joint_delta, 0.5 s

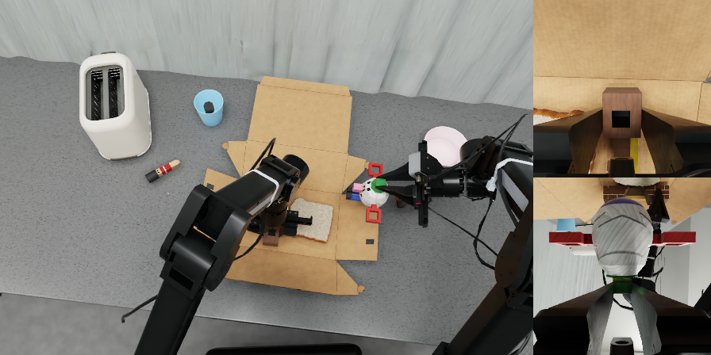R joints -16 116 78 -67 -69 -109, 365 -191 215, 15 92 -36, -99 16 -1, 18. L joints -34 135 92 -54 4 -26, 315 28 32, -18 2 -98, 13 99 0, 36. Camera 60 52 956, 40 -2 -92, -2 -100 1

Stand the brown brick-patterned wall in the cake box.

R500500500500500500482 L500510496514500501464
